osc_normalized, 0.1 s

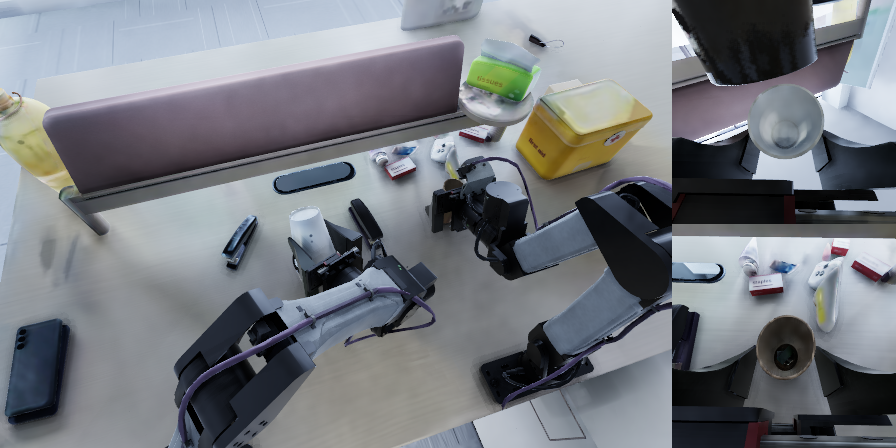R 371 -301 43, 93 3 -38, 3 -100 0, 86. L 295 30 187, 89 41 -23, -37 91 17, 66. Camera -24 80 747, 50 -15 -85, -29 -96 0

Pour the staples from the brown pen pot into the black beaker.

[0.000, 0.000, 0.000, 0.000, 0.000, 0.000, -1.00, 0.002, 0.000, -0.022, -0.005, -0.002, -0.003, -0.38]
